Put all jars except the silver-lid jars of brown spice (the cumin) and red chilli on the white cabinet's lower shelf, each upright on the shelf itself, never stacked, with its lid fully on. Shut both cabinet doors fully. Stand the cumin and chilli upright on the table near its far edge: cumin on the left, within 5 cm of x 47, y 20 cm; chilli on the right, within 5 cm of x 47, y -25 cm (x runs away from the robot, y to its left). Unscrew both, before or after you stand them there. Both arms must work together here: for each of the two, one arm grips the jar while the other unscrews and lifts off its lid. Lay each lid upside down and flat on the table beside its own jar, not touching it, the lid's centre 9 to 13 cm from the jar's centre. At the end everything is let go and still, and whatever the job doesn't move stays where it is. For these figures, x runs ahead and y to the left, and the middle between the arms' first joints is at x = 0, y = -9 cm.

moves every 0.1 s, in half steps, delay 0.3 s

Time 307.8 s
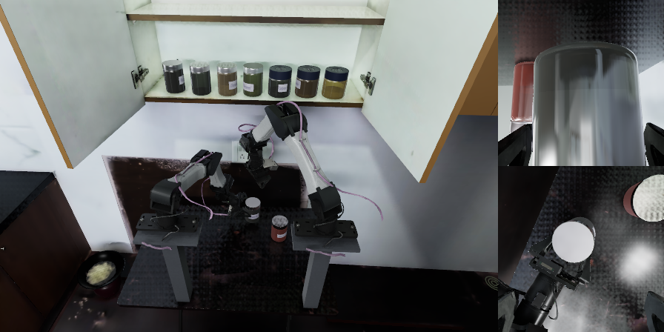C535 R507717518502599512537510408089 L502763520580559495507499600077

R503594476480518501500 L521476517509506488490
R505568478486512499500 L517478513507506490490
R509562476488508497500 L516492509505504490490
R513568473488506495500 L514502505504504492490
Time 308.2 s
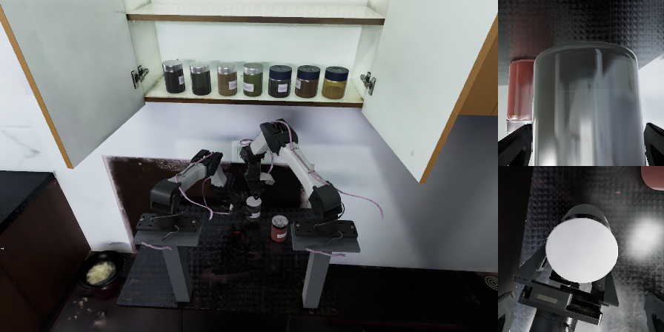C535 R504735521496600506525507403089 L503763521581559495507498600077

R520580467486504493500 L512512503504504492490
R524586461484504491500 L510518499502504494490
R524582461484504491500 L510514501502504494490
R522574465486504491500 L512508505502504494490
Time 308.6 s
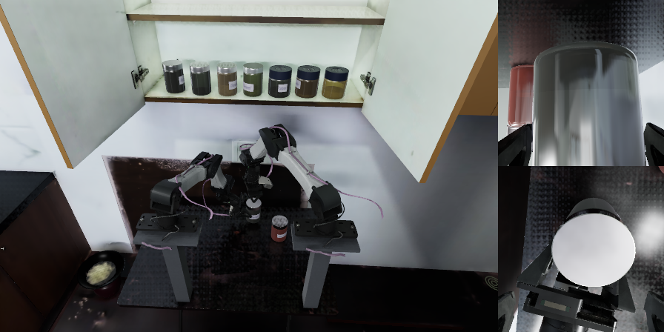C535 R502740523493600507523509403089 L502766520581559495507498600077

R522560467486502491500 L514500509502504492490
R524552465486502491500 L513496511504504494490
R526540465487502489500 L510498505502504494490
R528534463485502487500 L506500498
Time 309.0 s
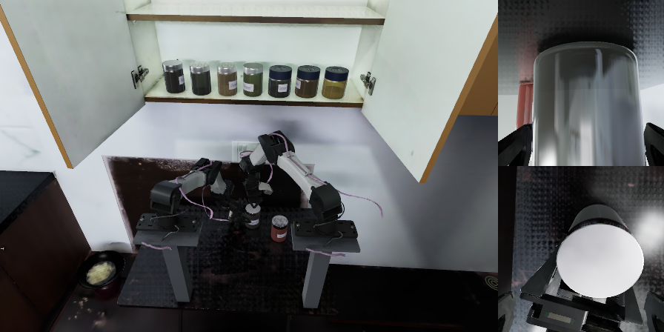C535 R502748522494600507523508403089 L502772519581559494508499600077

R526532463485502487500 L506498498
R528532459485502487500 L504498496
R530534453483502487500 L502498496
R533536452483502487500 L502498496
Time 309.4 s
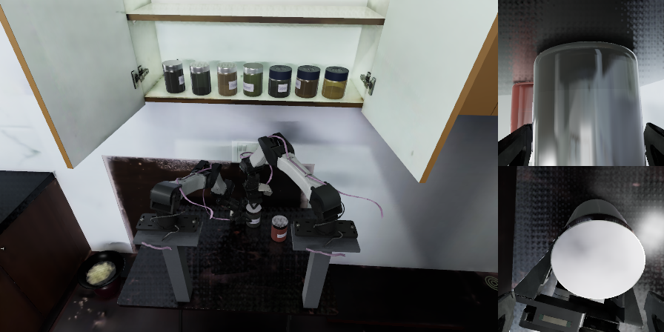C535 R502748523493599508523509403089 L503772519581558494508498600077

R530532455485502487500 L504498496
R524520467489502489500 L504498496
R515506485494502494500 L502498496
R506498496 L502498496
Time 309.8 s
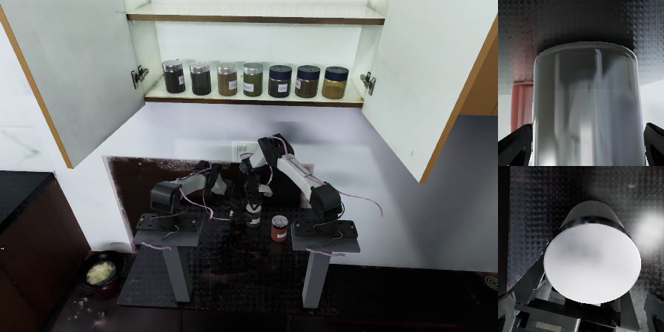C535 R504752520496600503523504403089 L503772519581558494508498600077

L502498496
hold
hold
hold
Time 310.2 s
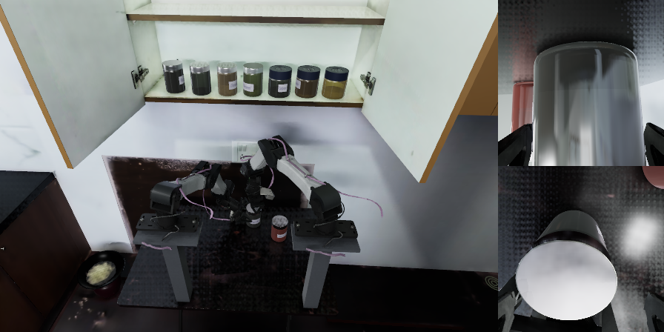C535 R506753518499600500522501402089 L503772519582557494509498600077

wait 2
R498498502
R498496504
R498496504
R496496508
R496496506
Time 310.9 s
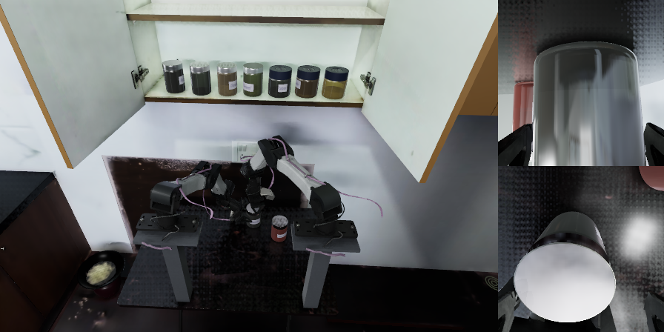C535 R506753517499600500522500402089 L503772519582557494509498600077

R496496508
R496496506
R494500508
R491506512
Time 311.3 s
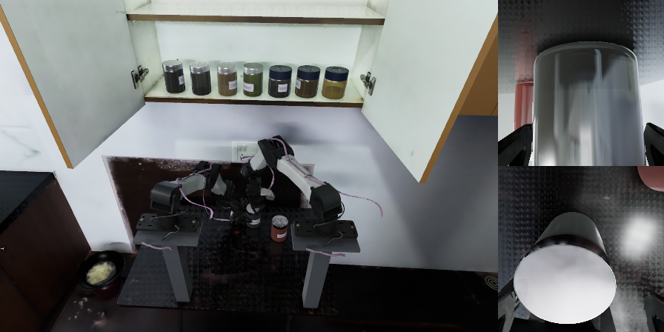C535 R506753517499600500522500402089 L503772518582557493509498600077

R489514515
R489526511
R501538490494498498500
R509544472490498495500
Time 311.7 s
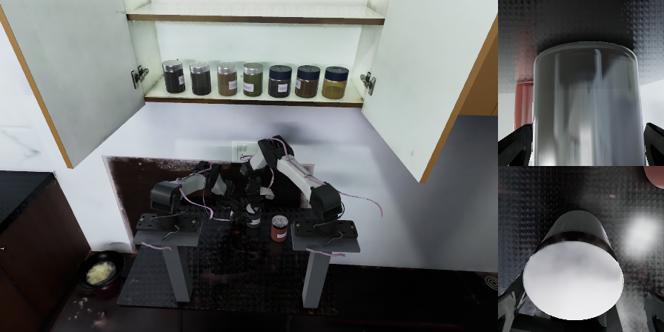C535 R504752521497600503522504403089 L503772518582557493509498600077

R512534469488498495500
R507524478492498496500
R503516486494498498500
R503514486
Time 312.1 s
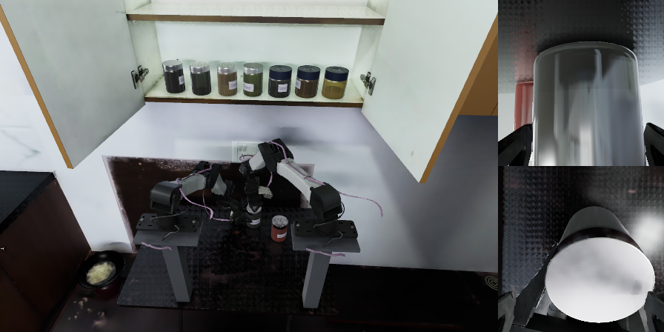C535 R504755521498600503522504402089 L503772518582557493509498600077

R505516484494498498500
R505520480494498498500
R505522482494498498500
R503522486
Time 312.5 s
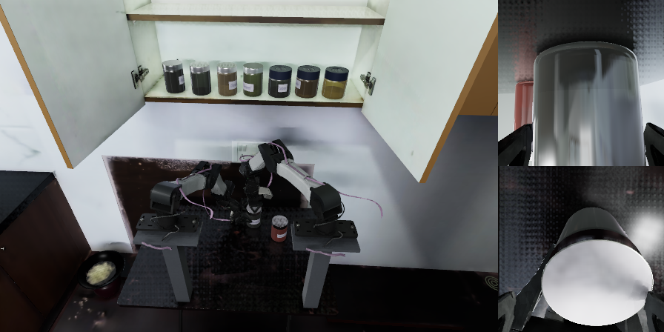C535 R504755521498600503522503402089 L503772518582557493509498600077

R503524488
R501528490
R501528490
R503526488
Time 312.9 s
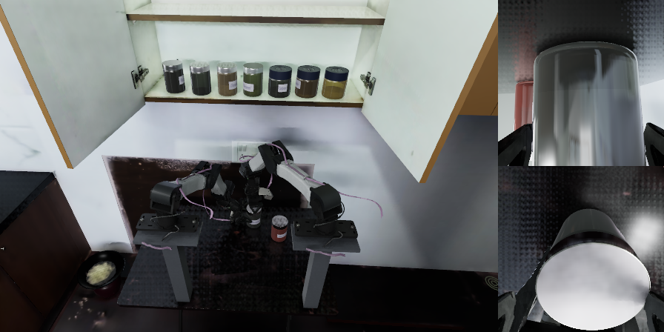C535 R504756521499600501522501402089 L503772518582557493509498600077

R505526486
R503526488
R503526488
R503526488
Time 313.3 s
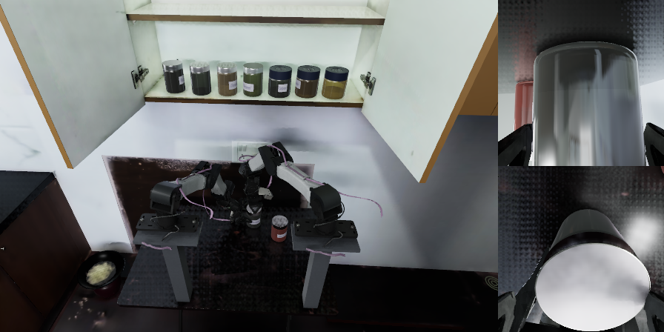C535 R504756521499600500522501402089 L503772518582557493509498600077

R503526488
R503524488
R503524488
R505524488
R505524488
R505524488
R503524488
R503510488
R505494488
R505480488
R503466490
R503468490
R502470492
R491462514
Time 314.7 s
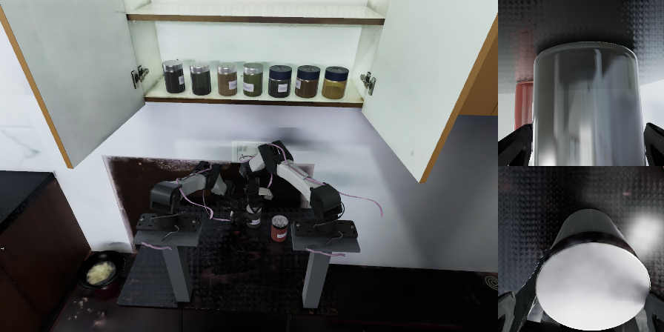C535 R504755521498600502522503402089 L503772518582557493510498600077

R489458517
R489458517
R487458515
R489460515
